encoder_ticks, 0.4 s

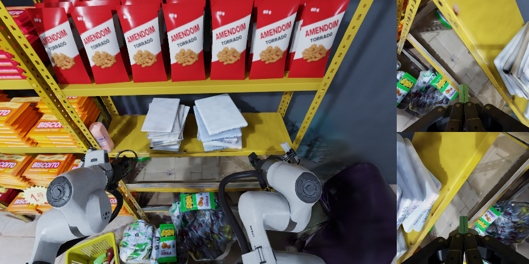R joints -9 -75 10 -167 22 134 45, 353 -280 60, 67 8 -74, -59 -55 -59, 0. L joints 6 -66 -14 -162 -25 135 -41, 377 229 66, 63 -14 -76, 56 -60 57, 0. Camera -62 -47 752, 66 -3 -75, -8 -100 -3
1950,1198,2163,144,2298,3576,2561,0,2116,1303,1888,209,1764,3587,1585,0

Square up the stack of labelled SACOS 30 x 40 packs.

1914,1147,2274,130,2406,3601,2748,0,2131,1294,1790,212,1678,3631,1393,0
